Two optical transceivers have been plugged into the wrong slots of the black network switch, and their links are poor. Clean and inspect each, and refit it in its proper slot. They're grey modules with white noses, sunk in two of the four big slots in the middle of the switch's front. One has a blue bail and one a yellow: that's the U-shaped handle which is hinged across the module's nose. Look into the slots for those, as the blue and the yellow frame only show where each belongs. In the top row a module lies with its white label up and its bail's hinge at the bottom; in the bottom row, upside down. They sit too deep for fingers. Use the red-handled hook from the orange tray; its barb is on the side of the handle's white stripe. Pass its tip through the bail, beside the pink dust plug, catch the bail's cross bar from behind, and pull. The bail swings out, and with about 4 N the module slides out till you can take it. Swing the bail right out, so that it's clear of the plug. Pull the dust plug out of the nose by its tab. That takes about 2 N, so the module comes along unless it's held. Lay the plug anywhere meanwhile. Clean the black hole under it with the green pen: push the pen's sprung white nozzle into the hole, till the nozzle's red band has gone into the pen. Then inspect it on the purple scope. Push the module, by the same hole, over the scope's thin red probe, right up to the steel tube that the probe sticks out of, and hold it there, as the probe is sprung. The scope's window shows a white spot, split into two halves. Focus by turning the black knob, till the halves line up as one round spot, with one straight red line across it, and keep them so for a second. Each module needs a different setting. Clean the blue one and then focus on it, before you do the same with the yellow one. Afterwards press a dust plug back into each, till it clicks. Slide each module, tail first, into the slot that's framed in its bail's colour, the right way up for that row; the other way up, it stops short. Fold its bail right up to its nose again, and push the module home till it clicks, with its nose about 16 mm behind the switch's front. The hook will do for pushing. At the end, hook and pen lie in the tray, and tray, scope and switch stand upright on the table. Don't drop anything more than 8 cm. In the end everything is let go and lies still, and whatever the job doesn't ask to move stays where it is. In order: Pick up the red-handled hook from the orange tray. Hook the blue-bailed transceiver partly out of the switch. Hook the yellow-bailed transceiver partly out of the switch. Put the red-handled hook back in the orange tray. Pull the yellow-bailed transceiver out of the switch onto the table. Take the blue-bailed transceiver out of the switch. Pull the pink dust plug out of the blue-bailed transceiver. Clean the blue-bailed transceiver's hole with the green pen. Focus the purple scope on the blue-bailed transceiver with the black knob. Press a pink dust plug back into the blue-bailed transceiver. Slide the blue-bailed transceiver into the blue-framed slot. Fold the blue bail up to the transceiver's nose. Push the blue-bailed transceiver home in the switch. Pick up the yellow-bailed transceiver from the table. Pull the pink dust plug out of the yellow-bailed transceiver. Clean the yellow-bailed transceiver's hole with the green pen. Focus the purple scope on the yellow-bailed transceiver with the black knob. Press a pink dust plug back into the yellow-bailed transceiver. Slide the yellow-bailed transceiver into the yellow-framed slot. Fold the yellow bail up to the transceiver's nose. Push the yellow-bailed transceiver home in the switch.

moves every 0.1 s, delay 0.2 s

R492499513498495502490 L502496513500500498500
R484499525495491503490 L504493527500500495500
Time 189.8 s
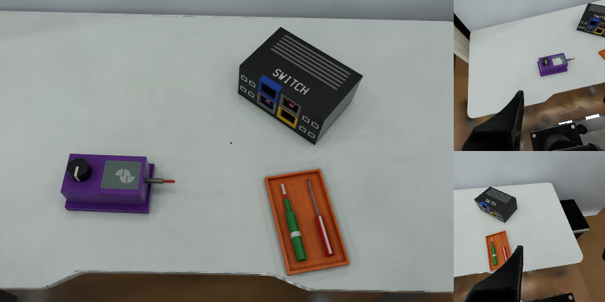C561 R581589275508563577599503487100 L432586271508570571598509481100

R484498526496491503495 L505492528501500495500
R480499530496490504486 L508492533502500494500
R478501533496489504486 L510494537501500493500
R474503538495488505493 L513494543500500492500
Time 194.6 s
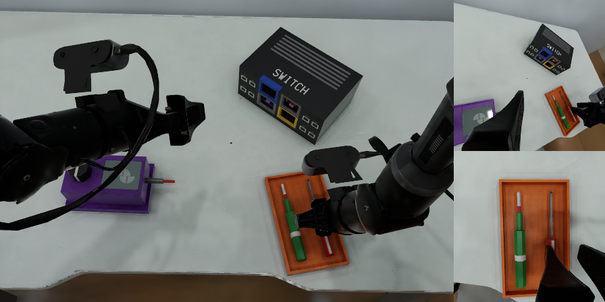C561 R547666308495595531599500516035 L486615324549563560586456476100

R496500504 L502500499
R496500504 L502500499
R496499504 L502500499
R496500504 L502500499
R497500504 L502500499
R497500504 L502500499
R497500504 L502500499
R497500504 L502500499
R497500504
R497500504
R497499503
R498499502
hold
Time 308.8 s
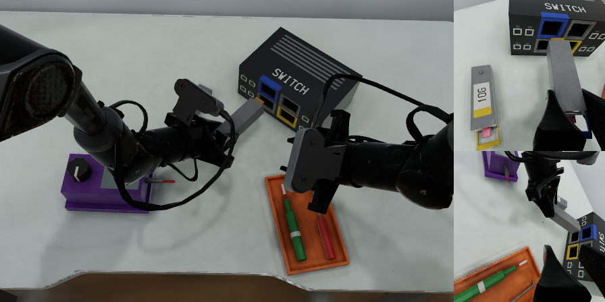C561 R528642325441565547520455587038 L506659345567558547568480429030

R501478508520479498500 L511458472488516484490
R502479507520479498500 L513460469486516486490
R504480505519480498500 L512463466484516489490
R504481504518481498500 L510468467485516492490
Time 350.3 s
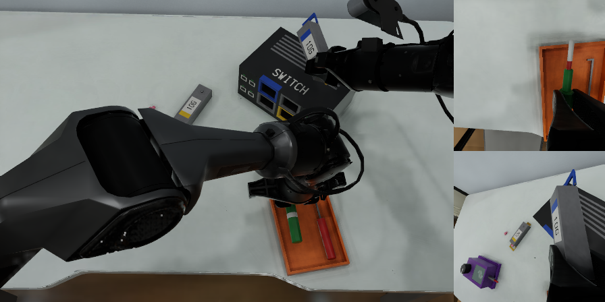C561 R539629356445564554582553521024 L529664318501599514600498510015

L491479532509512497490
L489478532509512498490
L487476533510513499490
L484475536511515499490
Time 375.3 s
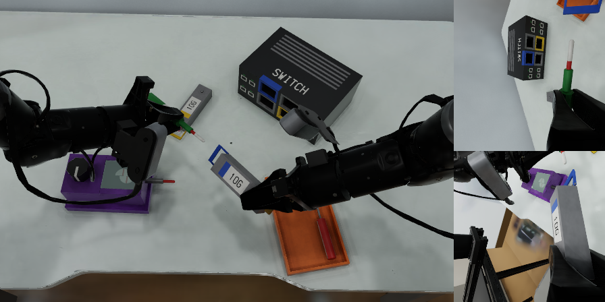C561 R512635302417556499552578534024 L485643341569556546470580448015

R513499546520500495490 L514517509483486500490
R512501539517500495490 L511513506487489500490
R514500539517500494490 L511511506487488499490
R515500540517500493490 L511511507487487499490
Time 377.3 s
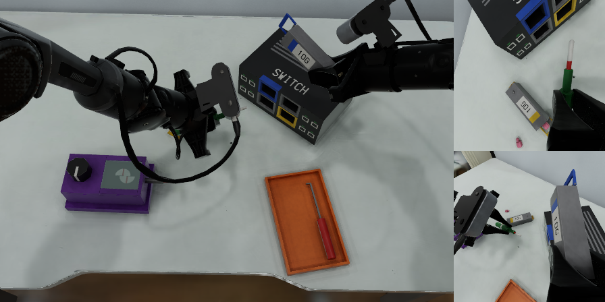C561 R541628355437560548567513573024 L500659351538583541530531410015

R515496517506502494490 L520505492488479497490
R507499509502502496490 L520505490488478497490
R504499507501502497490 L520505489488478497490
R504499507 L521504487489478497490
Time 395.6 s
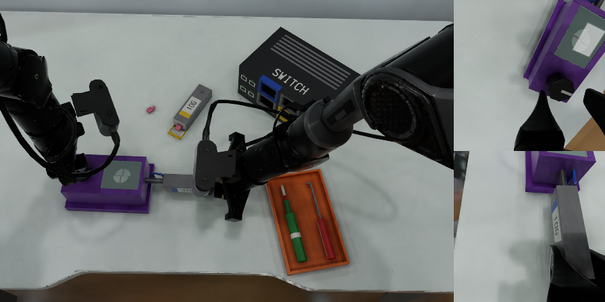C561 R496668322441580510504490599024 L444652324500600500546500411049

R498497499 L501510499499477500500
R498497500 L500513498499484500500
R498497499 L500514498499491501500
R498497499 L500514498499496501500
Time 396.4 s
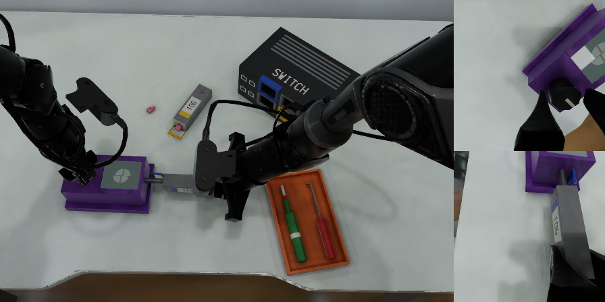C561 R496668322441580510504490599024 L444657324501600500570499428049

R498497499 L500507498499500501460
R498498499 L500505498499500501460
R498498500 L500505498499500500465
R498497499 L500505498499501500467
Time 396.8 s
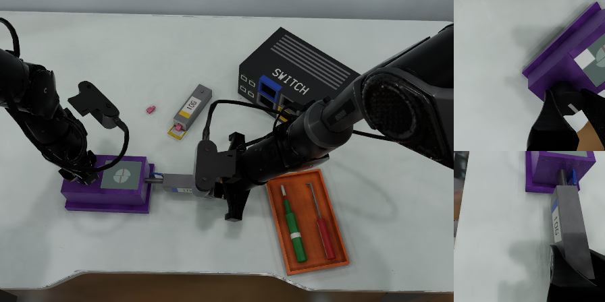C561 R496668322441580510504490599024 L444658324500600500570500429034

R498497499 L500505498499501501467
R498498500 L500505498499501501467
R498498500 L500505498499504501490
R498497499 L500505498499508500490
R498497500 L500505498499513500490
R498498499 L500505498499517501490
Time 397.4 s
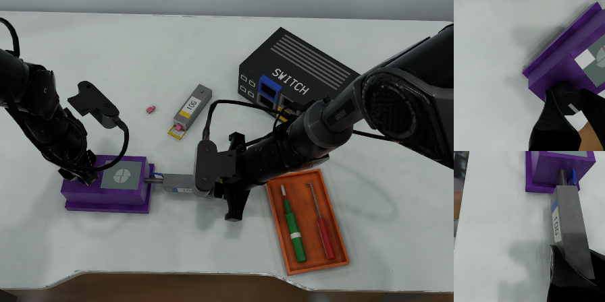C561 R496668322441580510504490599024 L444658324500600500567500426034

R498498499 L500505498499518501490
R498498499 L500505498499519501490
R498497499 L500505498499521501490
R498498499 L500505498499521501490
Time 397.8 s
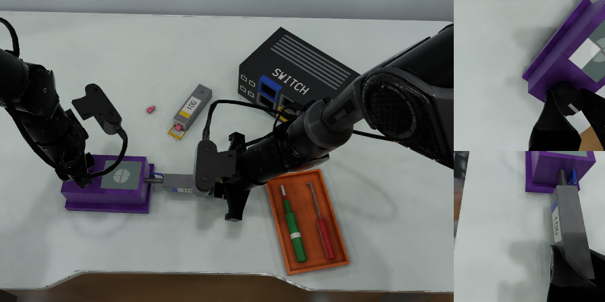C561 R496668322441580510504490599024 L444658324500600500555500416034

R498498499 L500504498499518501490
R498498499 L500505498498515500490
R498498499 L499505498498510500490
R498498499 L499504498498505500490
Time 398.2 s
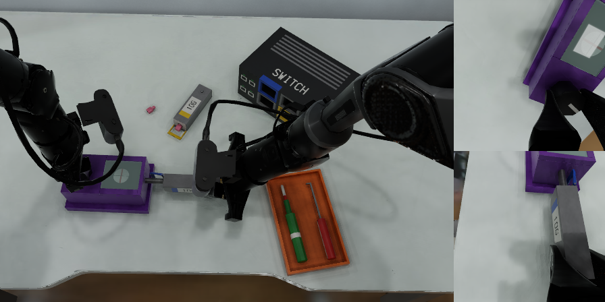C561 R496668322441580510504490599024 L444658324500600500537500407034

R498498499 L500504498
R498498499 L500505498
R498498499 L501505498
R498498499 L500505498
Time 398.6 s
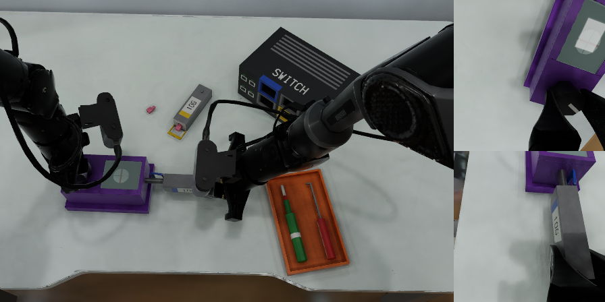C561 R496668322441580510504491599024 L444658324500600500532500405034

R498498499 L500505498
R498498499 L500505498
R498498499 L501504498
R498498500 L501504498
R498498500 L500505498
R498498500 L500505498
R498498500 L500504498
R497498499 L500504498
R496499499 L500505498
R496498499 L501505498
R497498499 L501505498
R497499499 L500505498
R497499499 L500505498
R496498499 L500505498
R497499499 L500504498
R497499499 L500504498
R497499499 L500505498
R497499499 L501505498
R497499499 L501505498
R497499499 L500505498
R497499499 L500504498
R497499499 L500504498
R497499499 L500505498
R497499499 L500505498
R497499499 L501504498
R498499499 L501504498
L500505498
L500505498
L500505498
L500505498499503501490
L500504498499506501490
L500504498498510500490
L500505498498514501490
L500505498499515501490
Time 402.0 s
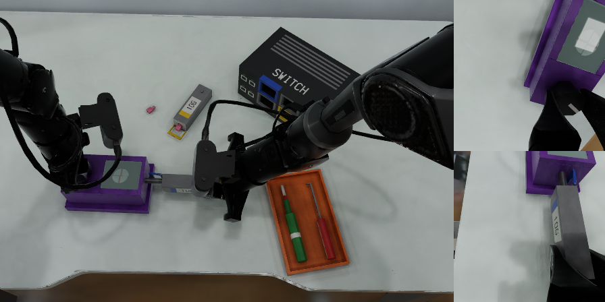C561 R495668321441580510505491599024 L444658324500600500528500404034

L500505499499513501490
L500505498498509501490
L500504498498505500490
L499505498498503500490
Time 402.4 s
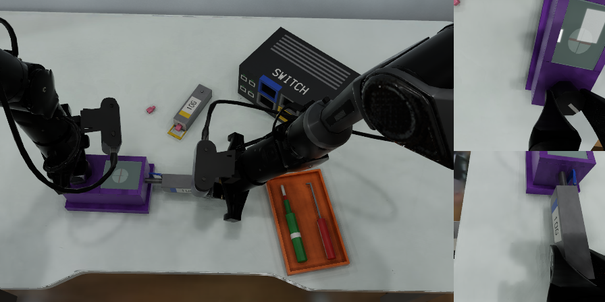C561 R495668321441580510505491599024 L444658324500600500516500401034

L500505499
L500504499
L500504498
L500505499
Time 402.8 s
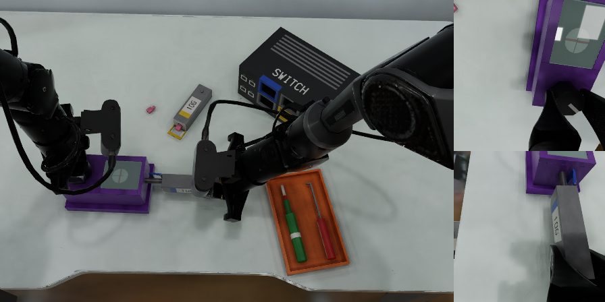C561 R495668321441580510505491599024 L444658324500600500513500401034

L500505499
L500505499
L500504499
L500504499
L500505499
L501505499
L501504499499502501490
L500504499499505501490
L500505499499507500490
L500505499498509501490
L499505499498507501490
L499504499498504501490
L500504499
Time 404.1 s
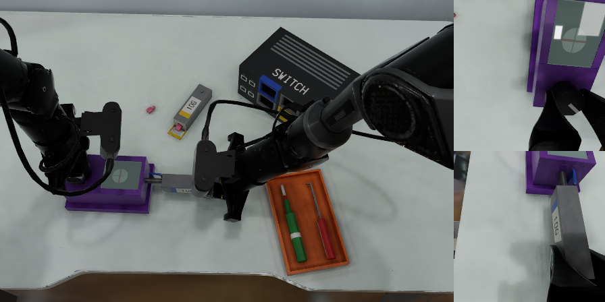C561 R495668321441580510504491599024 L444658324500600500507500400034

L500505500
L500505500
L500504500
L500504500
L500505500
L500505500
L500504500
L500504500
L500505500
L500505500
L500504500
L500504500
L500505500
L500505500
L500504500
L500504500
L500504500
L500505500
L500505500
L500504500
L500504500
L500504500
L500504500
L500504500499501500521
L500504500500501500521
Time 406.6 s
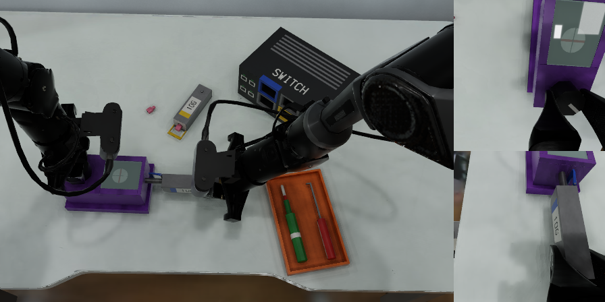C561 R495668321441580510504491599024 L444658324500600500505500400034

L500504499499501500518
hold
hold
hold
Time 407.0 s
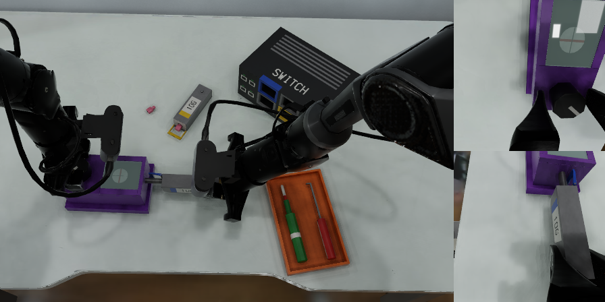C561 R495668321441580510504491599024 L444659324500600498504498400053

hold
R510500501 L500488500
R521500502 L500477500
R529501502 L501466501501499500500
R534501501 L501461501
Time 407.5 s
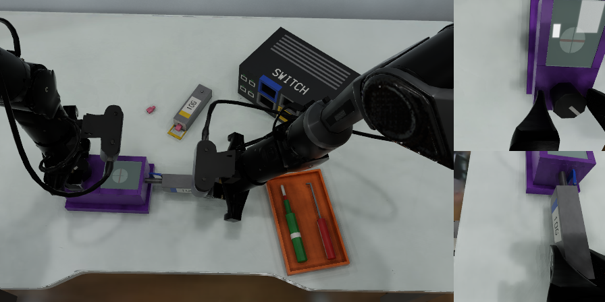C561 R497668321441580510504490599024 L444658324500600499504499400053

R532494500498502500490 L506473514501493499493
R533488500497504500490 L511487527501488499493
R531490501496505498490 L513496528501487499495
R525495501492509499490 L516504528500485498489
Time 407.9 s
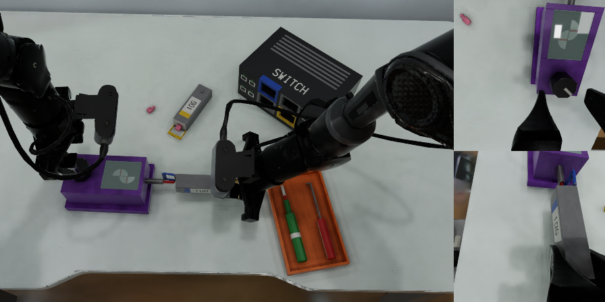C561 R503664320437577508502491600024 L446649331501600502510502401047

R521498502489513500490 L517508529499484498489
R518500502487515501490 L518510529499484498494
R516499502486516501490 L520511530499483497490
R516499502485516501490 L521512531499482497490
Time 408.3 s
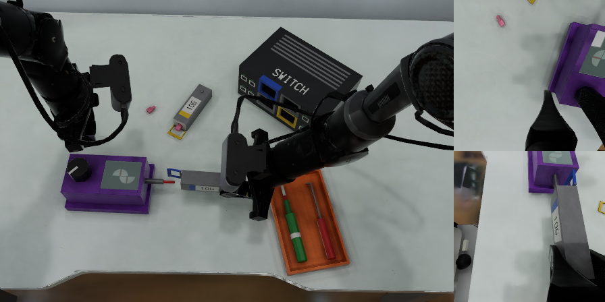C561 R504661319435575506508498600024 L450651341502600504524503403037

R516500502487515501490 L519511527499484497494
R516499501486515501490 L521512527499483497500
R516499501485516501490 L523514528499482496500
R516500502486515500490 L521512524499484497500
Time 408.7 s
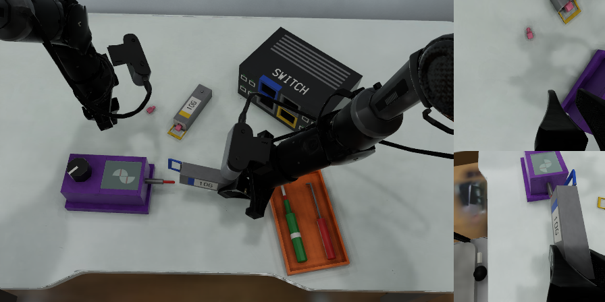C561 R503658318431572504518511598024 L455656351504600505541503409028

R516499502485515501490 L522514523499483496500
R516499501484515501490 L522514522499482496500
R516500502485514500490 L520513519499484496500
R516500502486513500490 L516515512499489497500
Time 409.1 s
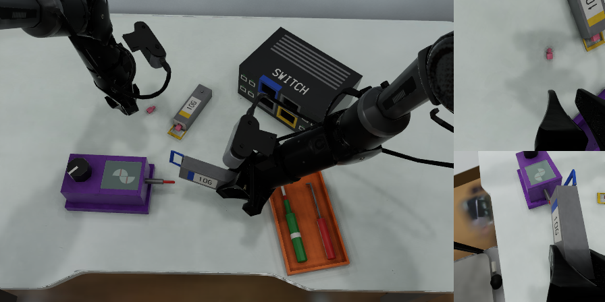C561 R503655316427569503528526592024 L461661361506600506557502418028

R516501502487512499490 L512516506499493498500
R516501502488512499490 L509516502499495499500
R515502502489511498490 L508514501500496499500
R515504503492509498490 L507508501
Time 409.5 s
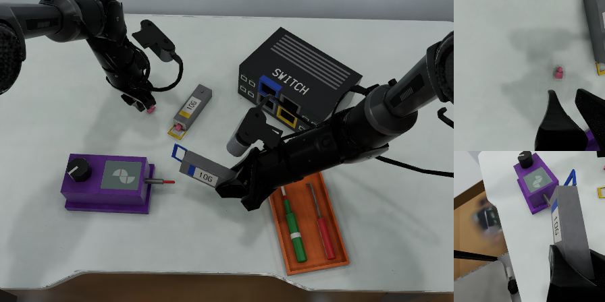C561 R503652315425566500535540585024 L464668364507600506565500424028

R516503503490510498490 L507502502
R516502502487511499490 L506498503
R516501502485512499490 L506497503
R515503503489510498490 L506497503
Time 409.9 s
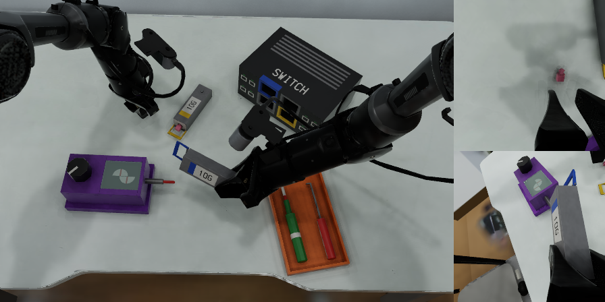C561 R503651315423564499538547580024 L464670363507600505566499425028

R515502503489510498490 L506497503
R515502502488511499490 L506497503
R516502502488510499490 L506497503
R515504503492508498490 L506497502
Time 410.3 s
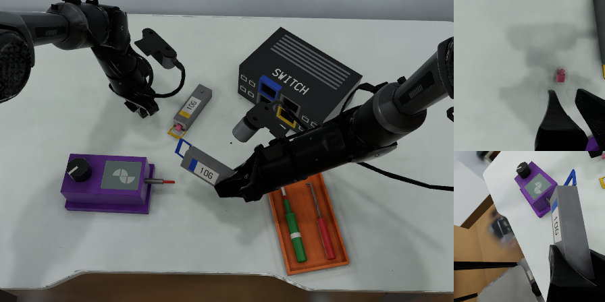C561 R503649314421561497542557571024 L464670363507600505566499425028

R515506505495506496490 L506497502
R515508505497505496490 L505497502
R515508506497505496490 L504497502
R515509506498505496490 L504498502
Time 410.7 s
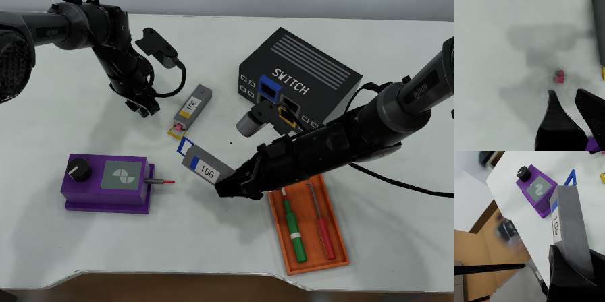C561 R503647313420560496542561567024 L464670364507600505566499425028

R515509506498505496490 L504498502
R514509506498505496490 L504498502
R515509506498505495490 L503498501
R515509506498505495490 L503498501
R515509505498505496490 L503498501
R515509506498505496490 L503498501
R515509505498505495490 L503498501
R514509506498505495490 L503498501
R514509506498505496490 L503498501
R515510506498505496490 L503498501
R515510506498505495490 L502499500
R514509506498505495490
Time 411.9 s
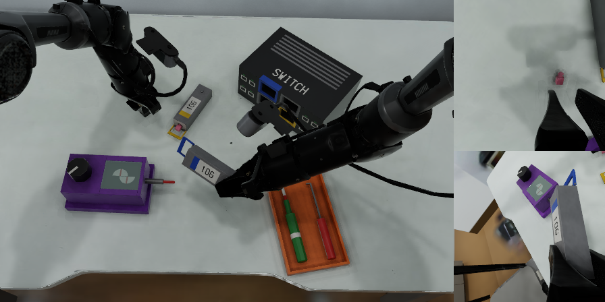C561 R503647313420560496542561567024 L465670364507600506566500425028

R514509506498505496490
R515510506498505496490
R515510506498505495490
R514509506498505495490 L498505500500502500500
R514509506498505496490 L497509500500504500500
R515510506498505496490 L496512500500505500500
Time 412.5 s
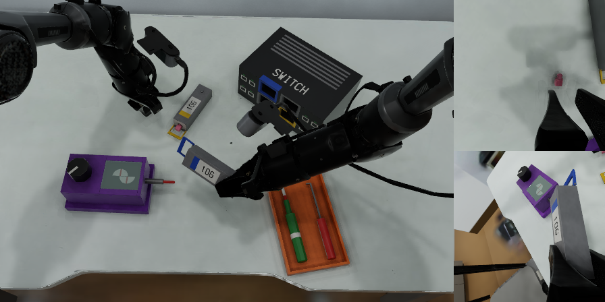C561 R503647313420560496542561567024 L465670364508599507566500425028

R515510506498505495490 L495510499500504500500
R514509506498505495490 L495509500500503501494
R514509506498505496490 L495509501500502501494
R515510506498505496490 L494511500
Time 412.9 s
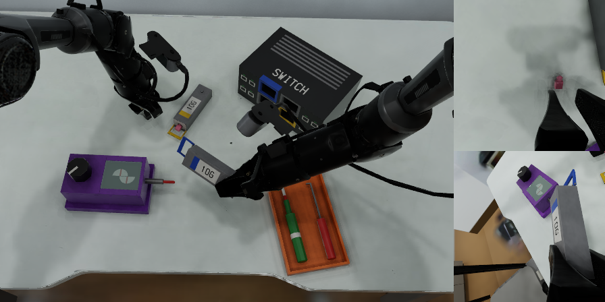C561 R503647313420560496542561567024 L466672364509599507563500423026

R515510506498505495490 L494511501
R514509506498505495490 L495511502
R515510506498505496490 L495508502
R514510506498505496490 L495506502
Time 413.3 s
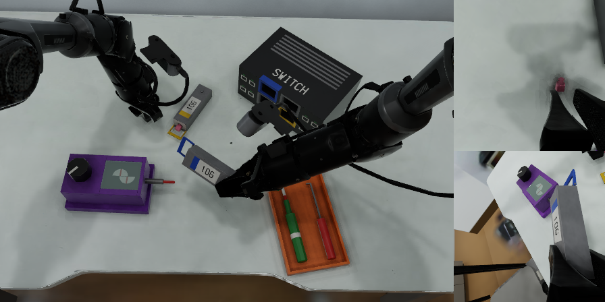C561 R503647313420560496542561567024 L466675364508599506563499422023

R514510506498505495490 L495503502
R515509506498505495490 L495502502
R515510506498505496490 L495502501
R514510506498505496490 L495502501
